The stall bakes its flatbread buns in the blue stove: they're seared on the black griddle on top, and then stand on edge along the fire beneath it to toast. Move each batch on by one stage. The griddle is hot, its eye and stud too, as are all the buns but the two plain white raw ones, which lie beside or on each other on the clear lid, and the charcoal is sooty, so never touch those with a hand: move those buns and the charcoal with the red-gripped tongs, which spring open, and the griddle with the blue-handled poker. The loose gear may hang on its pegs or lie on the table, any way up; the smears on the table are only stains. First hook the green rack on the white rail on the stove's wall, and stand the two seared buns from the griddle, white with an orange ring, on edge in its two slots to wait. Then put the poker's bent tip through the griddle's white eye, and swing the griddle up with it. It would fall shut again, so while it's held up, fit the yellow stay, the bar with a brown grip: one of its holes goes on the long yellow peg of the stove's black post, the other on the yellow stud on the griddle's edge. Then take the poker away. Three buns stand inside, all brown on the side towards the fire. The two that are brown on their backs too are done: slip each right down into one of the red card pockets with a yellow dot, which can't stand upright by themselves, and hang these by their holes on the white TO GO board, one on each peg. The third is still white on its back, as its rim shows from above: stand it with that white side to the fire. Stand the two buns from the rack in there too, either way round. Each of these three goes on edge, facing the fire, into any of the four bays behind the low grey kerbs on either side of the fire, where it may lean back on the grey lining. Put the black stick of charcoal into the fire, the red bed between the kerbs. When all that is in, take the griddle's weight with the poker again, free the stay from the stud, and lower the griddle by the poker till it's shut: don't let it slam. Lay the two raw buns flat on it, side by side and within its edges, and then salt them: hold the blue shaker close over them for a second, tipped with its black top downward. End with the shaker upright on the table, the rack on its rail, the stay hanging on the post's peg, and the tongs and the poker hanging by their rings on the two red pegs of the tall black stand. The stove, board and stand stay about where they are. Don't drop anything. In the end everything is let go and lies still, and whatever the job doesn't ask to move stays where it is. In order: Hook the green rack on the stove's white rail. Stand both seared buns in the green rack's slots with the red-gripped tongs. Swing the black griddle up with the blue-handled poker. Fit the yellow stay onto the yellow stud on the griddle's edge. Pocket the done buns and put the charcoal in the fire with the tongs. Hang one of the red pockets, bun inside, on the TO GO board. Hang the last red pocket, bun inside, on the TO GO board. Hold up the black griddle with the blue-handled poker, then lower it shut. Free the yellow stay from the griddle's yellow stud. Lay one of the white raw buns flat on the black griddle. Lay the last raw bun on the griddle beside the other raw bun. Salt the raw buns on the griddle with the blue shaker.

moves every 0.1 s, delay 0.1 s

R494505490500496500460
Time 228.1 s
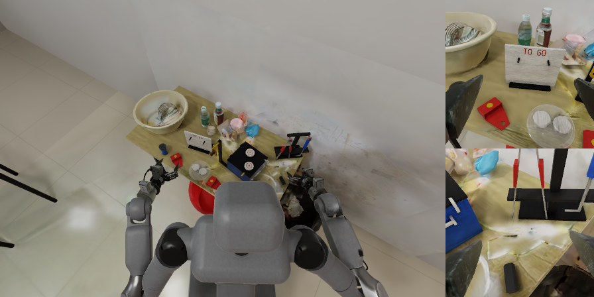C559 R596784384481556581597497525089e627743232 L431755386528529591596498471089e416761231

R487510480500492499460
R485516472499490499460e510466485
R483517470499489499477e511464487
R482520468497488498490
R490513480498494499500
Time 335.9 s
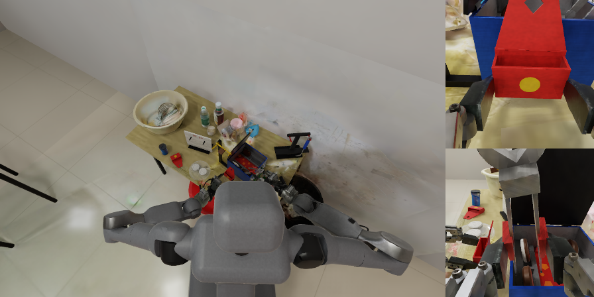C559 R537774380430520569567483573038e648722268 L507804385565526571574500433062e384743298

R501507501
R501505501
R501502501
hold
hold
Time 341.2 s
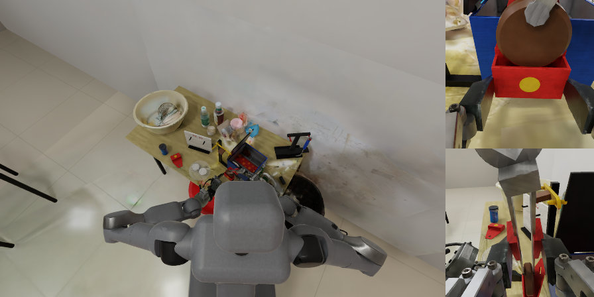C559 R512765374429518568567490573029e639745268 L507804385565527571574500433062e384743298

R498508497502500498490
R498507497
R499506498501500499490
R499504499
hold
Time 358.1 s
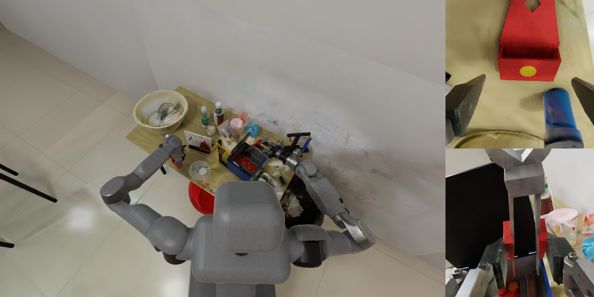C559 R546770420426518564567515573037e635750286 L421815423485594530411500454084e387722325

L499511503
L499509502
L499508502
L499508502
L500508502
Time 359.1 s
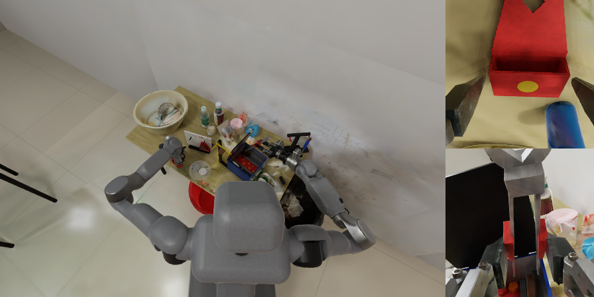C559 R546770420426518564567515573037e635750286 L419822425485594530412500453084e389725327

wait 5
L500500500500500500471
L500500500500500500471
L500500500500500500478
L500500500500500500493
L500500500500500500493
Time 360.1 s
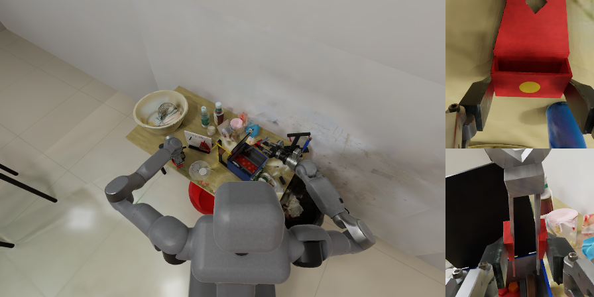C559 R546770420426518564567515573037e635750286 L419822425485594530411500454063e389724327

L500500500500500500493
L500495500
L500490500
L505481498500496496490
L508475496500492492490
L516475494501489488504
L522480490500488486500
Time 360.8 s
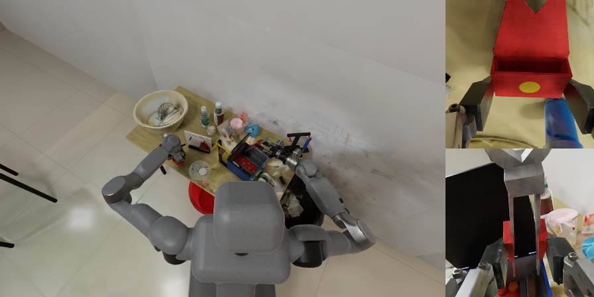C559 R546770420426518564567515573037e635750286 L423815424490596528416507447063e388723325

L527486487499488486490
L528490486499487486490
L529493484499487486504
L529494484499487486500
L531495484499488486490
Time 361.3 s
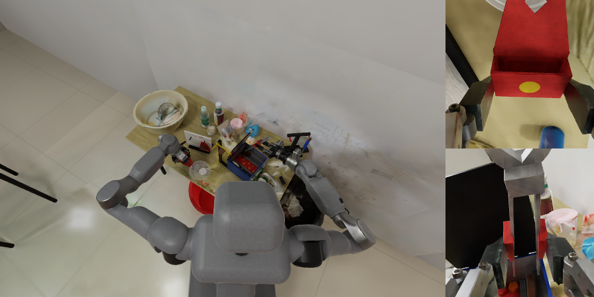C559 R546770420426518564567515573037e635750286 L437810416509596525435525428063e385723320

L531495484499488485490
L530496484499488485504
L529496484499487486500e495510483
L530496483498487486490e496511484
L532495483498488485490
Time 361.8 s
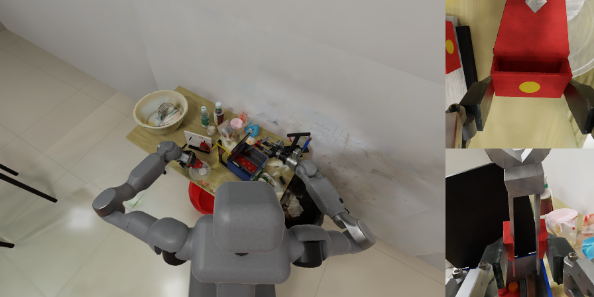C559 R546770420426518564567515573037e635750286 L452808409528592527462537415063e382725313

L529495485498488486504
L529496485498488486500
L529495486499487486490
L527496485498487486490
L528497485498488486504
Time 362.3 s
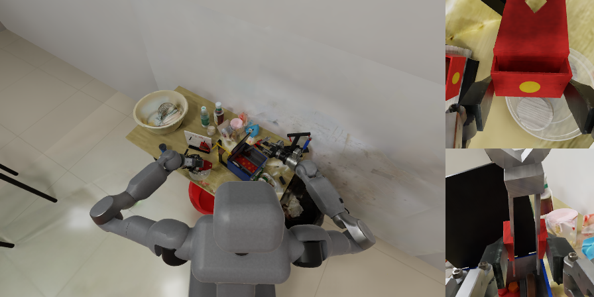C559 R546770420426518564567515573037e635750286 L468805402544583533494540408062e380729306

L527498485498488486500
L527499484497488486500
L526500485497487486500
L527500485498487486500e502516482
L527501483498487486500e503517481
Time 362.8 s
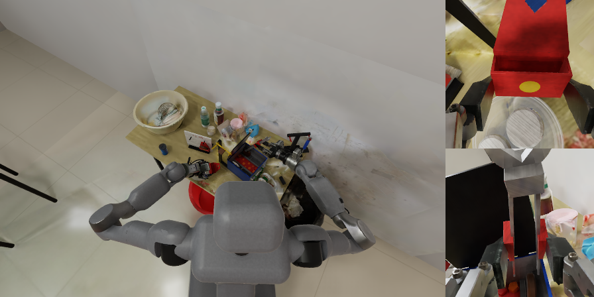C559 R546770420426518564567515573037e635750286 L481804396556572542526533409062e380733298

L529501483497488486500
L529502483497488486500
L529501485498487486500
L527502484497488486500
L518500489498493491500
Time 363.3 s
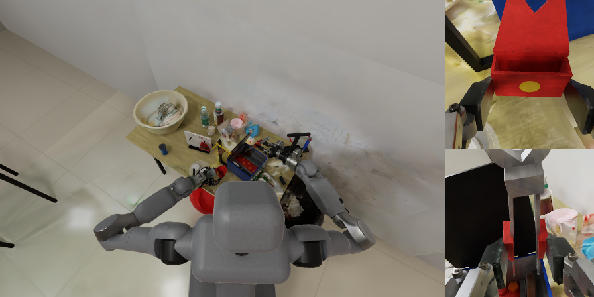C559 R546770420426518564567515573037e635750286 L495805389560559554554520418062e382742290

L514500493498494493500
L514498496499492492500
L516500493499493492500
L511500494499496494500
L509499497499496495500
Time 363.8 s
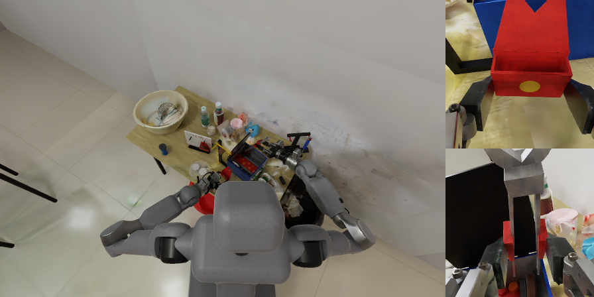C559 R546770420426518564567515573037e635750286 L502806385561552560566509425062e386749286

L507499500499495495500
L509499499499495495500
L508499500499495495500
L509499500499496495500
L507499500499496496500
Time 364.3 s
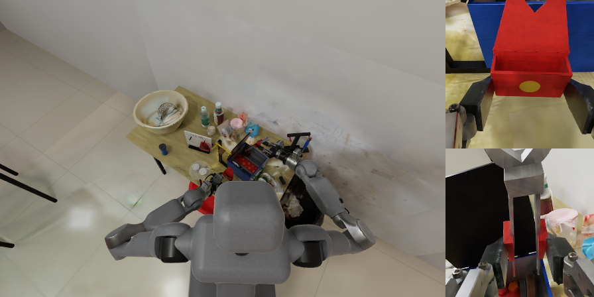C559 R546770420426518564567515573037e635750286 L506806385560548564572502431062e389753284

L502500500499498497500
hold
hold
hold
hold
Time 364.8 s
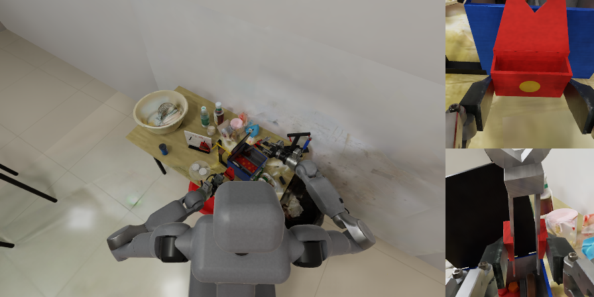C559 R546770420426518564567515573037e635750286 L507805385560546565574499433062e390755283

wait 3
R500501500501501499500
R500503500502501498500
R499507498
R498510498
R498512498
R499508499
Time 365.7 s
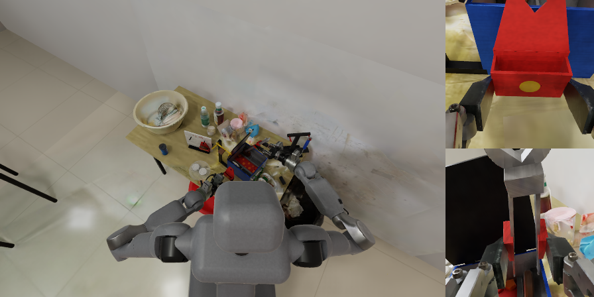C559 R546772420427518565568512573037e635750286 L507805385560546565574499433062e390755283

R500506499
R500507499
R499509499
R498509499
R499507499
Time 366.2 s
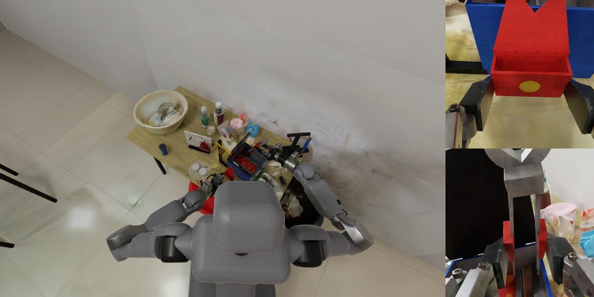C559 R545776420427518566568512572037e634751285 L507805385560546565574499433063e390755283

R499504499
R500502499
hold
hold
L501500500500500500490
hold
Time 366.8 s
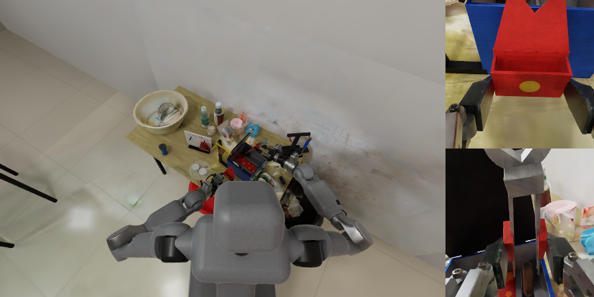C559 R545777420427519566568512572037e633752285 L507805385560546565574499433063e390755283

R500500500500500500484 L500500500500500500504
R500500500500500500484
R500500500500500500487
R500500500500500500492
R500500500500500500492
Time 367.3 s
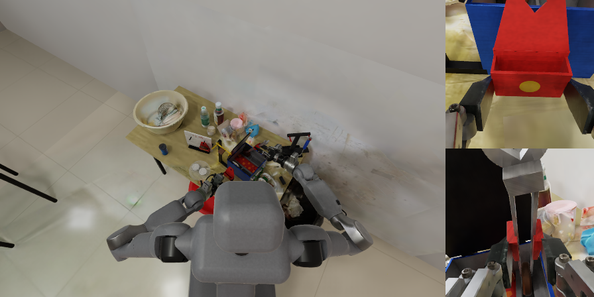C559 R545777420427519565568512572029e633752285 L507805385560546565574499433063e390755283

R500500500500500500492 L500500500500500500490
R500494500 L500500500500500500504
R501489501
R502484502 L500500500500500500490
R503481503
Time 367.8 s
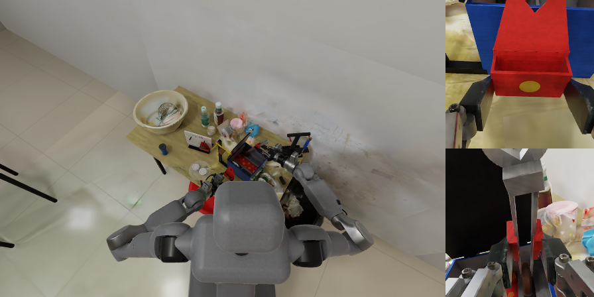C559 R545775420427519565568513573029e634751285 L507805385560546565574499433063e390755283

R501476499 L500500500500500500504
R499472495500499499490
R492470479499496498490
R488470466499495498490 L500500500500500500490
R485477462499496498490 L500500500500500500504
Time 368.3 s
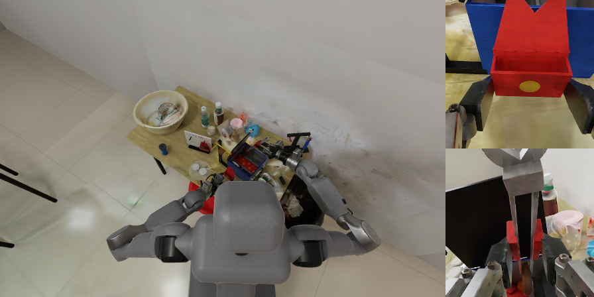C559 R543764415425521563566513574029e638745284 L507805385560546565574499433063e390755283

R485485464499497498490
R485489465499496499490e508486484 L500500500500500500490
R491493478e504493489
R489490481499498499490 L500500500500500500504
R485485477
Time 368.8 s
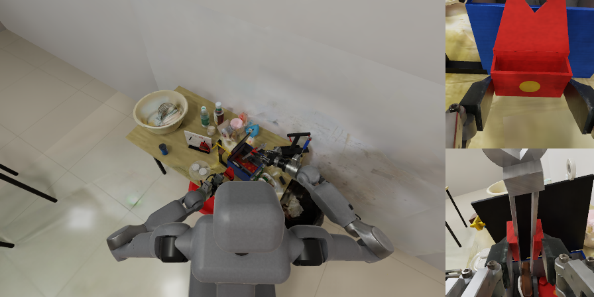C559 R537757400422523558562513578029e643738277 L507805385560546565574499433063e390755283

R479481472501497498490
R486489481501498498490 L500500500500500500490
R480483480502499498490
R470476473503500497490 L501500500500500500504
R464480467507500497490
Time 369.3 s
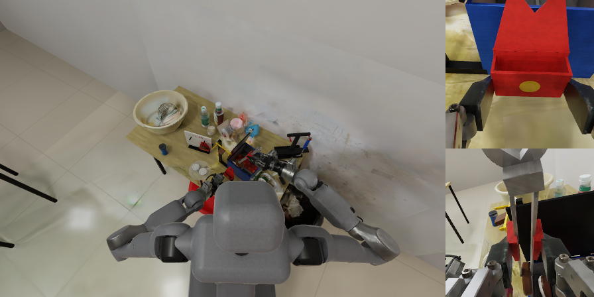C559 R528750390422525558561510578029e644735274 L507805385560546565574499433063e390755283

R467491470509502498490e492517492 L500500500500500501490
R470501472507503498490e489524491
R477512478505503499490 L501499501501500500504
R485520485504502500490
R490524490503502500490 L501500500500500500490
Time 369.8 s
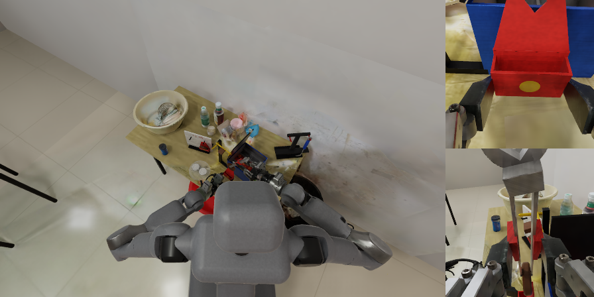C559 R515749379427521565565495575029e641741271 L507805385560546565574500433063e390755283

R493521493502502499490
R495515495501502500490 L501500499500500500504
R498512497
R499511498 L501499500500500500490
R500511500 L502499500
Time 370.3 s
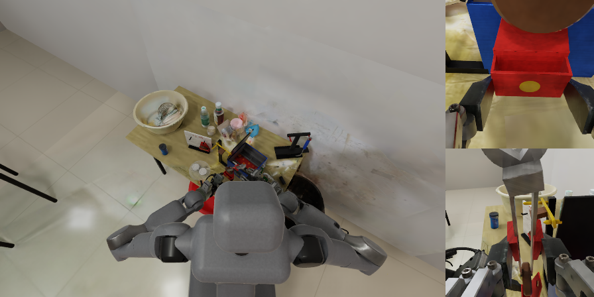C559 R512757376429518568567492573029e638745268 L506806385559547565574500433063e390755283

R500508500500501500490 L502499500500500499504
R500508500 L502499500
R499508500 L501500499500500500490
R500509500501501500490
R500505500 L501500499500500500504
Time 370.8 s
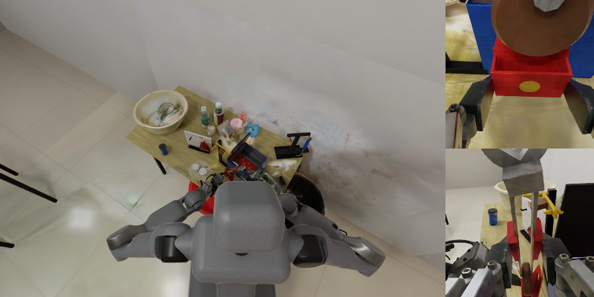C559 R512761376429518568568491573029e638746267 L507806385560546566574500433063e390755283

R500503500
hold
L501499500500500500490
hold
R500505500500499499490 L501499500500500500504
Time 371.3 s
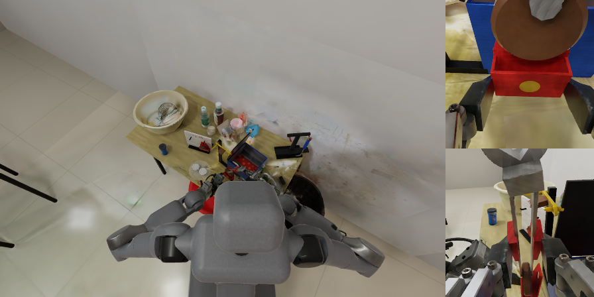C559 R512762376430518569568491572029e637747267 L507806385560547565574499433063e390755283

R499510500
R498511499502499498490 L501499500500500500490
R497509497503499498490
R497508496502500498490 L501500500500500500504
R498508497502500498490
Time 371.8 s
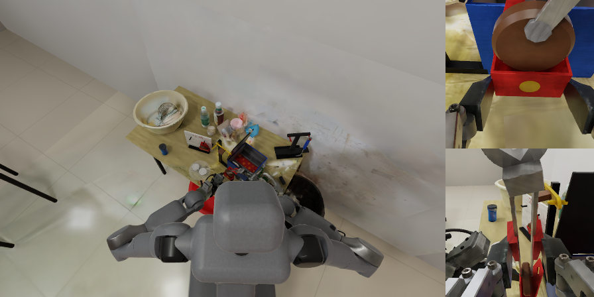C559 R511766375429518568567487573029e637748267 L507806385559547565574500433063e390755283

R498507497 L500500500500500500490
R498507497502500499490
R498506498 L500500500500500500504
R499504498
L500500500500500500490
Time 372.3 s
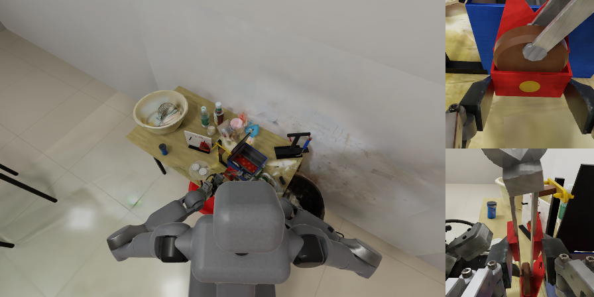C559 R510769374430517569567483572029e636749266 L507805385559547565574500433063e390755283

hold
L500500500500500500504
R499500500500500499514
R499500500500500499506
L500500500500500500490
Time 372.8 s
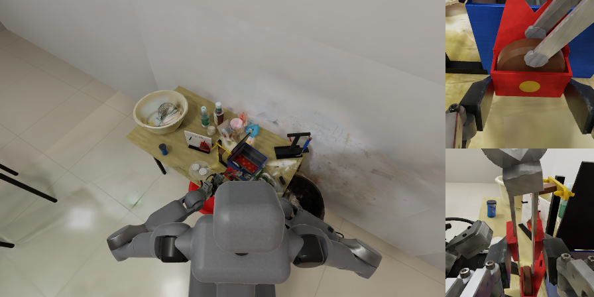C559 R510769374430518569567483573034e636749266 L507805385559547566574500433063e390755283

hold
L500500500500500500504
hold
R500493499
R499487498 L500500500500500500490
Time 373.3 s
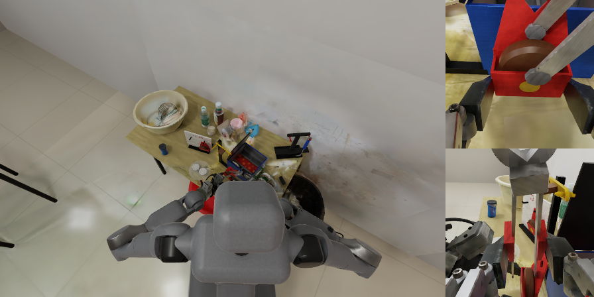C559 R510769374430518569567483572037e636749266 L507805385559547566574500433063e390755283

R498481498
R499480499 L500500500500500500504
R501476501
R502474503502500500500 L500500500500500500490
R508477515504500500500
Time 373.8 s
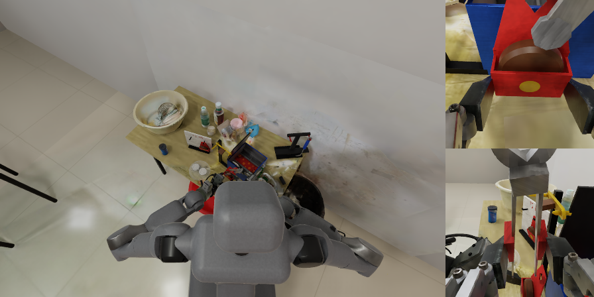C559 R510760374430518569567483572037e637747267 L507805385559547566574500433063e390755283

R515483525504499500500 L500500500500500500504
R515490523503500499500
R516501524e500501504 L500501500500500500490
R516509526e498504504
R519511529 L500500500500500500504
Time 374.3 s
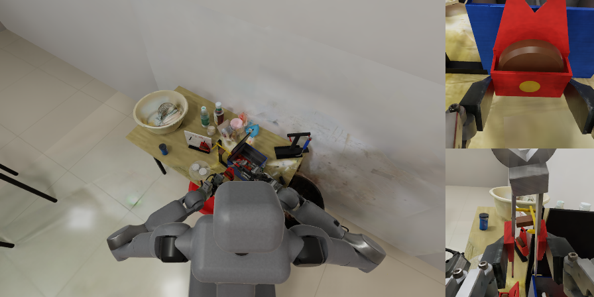C559 R515755383429516569566479572037e638746271 L507805385559547565574500433063e390755283

R514515522499501499500
R508518515 L500500500500500500490
R504518511
R503516509 L500500500500500500504
R502511506499500500500
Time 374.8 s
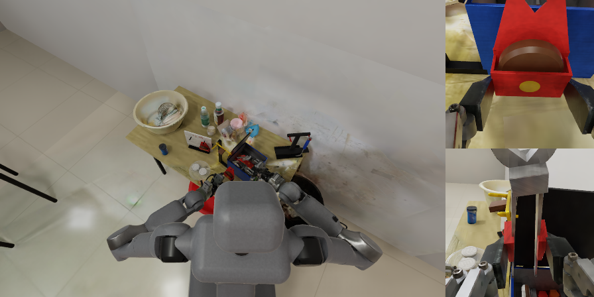C559 R521762392430517570567479572037e637748273 L507805385560547565574500433063e390755283

R501509502 L500500500500500500490
R500509500
R500510500 L500500500500500500504
R500510499
R499509499 L500500500500500500490
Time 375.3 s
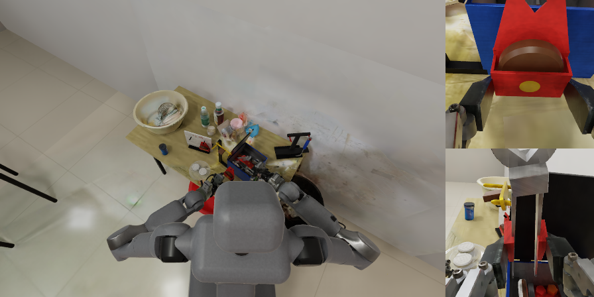C559 R522767394431517570567479571037e636750273 L507805385560547565574500433063e390755283

R499509499
R499507499 L500500500500500500504
R500504499
R499502499 L500500500500500500490
hold
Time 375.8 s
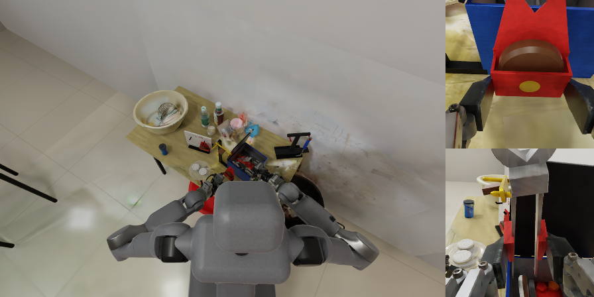C559 R522769394431517570567479571037e635750273 L507805385560547565574500433063e390755283

L500500500500500500504
hold
L500500500500500500490
hold
L500500500500500500504
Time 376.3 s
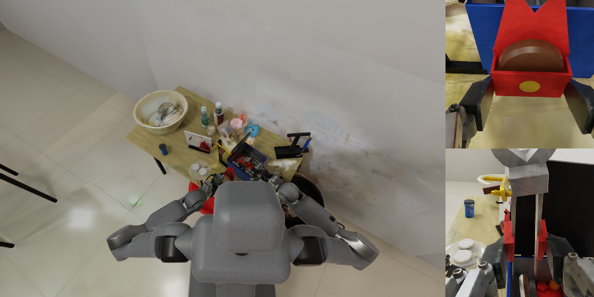C559 R521769394430517570567480572037e635750273 L507805385560547565574500433063e390755283

hold
L490501508500499500490
L481502515499497500490
L471503523499495501504
L470502525499495500500
